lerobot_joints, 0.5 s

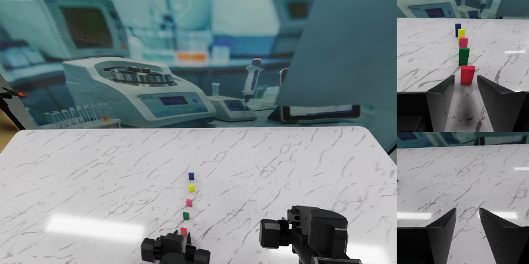R joints -5 63 37 -15 1 0, 326 -252 130, 75 -8 -66, -9 -100 1, 35. L joints -40 100 21 49 -25 -16, 325 43 28, 87 -19 -45, -19 -98 3, 34. Camera 110 -18 704, 69 2 -72, 0 -100 -2
{"right_j1.pos": -4.6, "right_j2.pos": 63.4, "right_j3.pos": 36.8, "right_j4.pos": -14.5, "right_j5.pos": 1.0, "right_j6.pos": 0.4, "right_grip.pos": 41, "left_j1.pos": -40.5, "left_j2.pos": 99.5, "left_j3.pos": 20.8, "left_j4.pos": 49.0, "left_j5.pos": -25.0, "left_j6.pos": -15.8, "left_grip.pos": 40}

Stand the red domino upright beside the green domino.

{"right_j1.pos": -4.6, "right_j2.pos": 63.4, "right_j3.pos": 36.8, "right_j4.pos": -14.5, "right_j5.pos": 1.0, "right_j6.pos": 0.4, "right_grip.pos": 41, "left_j1.pos": -41.2, "left_j2.pos": 84.0, "left_j3.pos": 19.3, "left_j4.pos": 34.2, "left_j5.pos": -25.6, "left_j6.pos": -15.9, "left_grip.pos": 42}
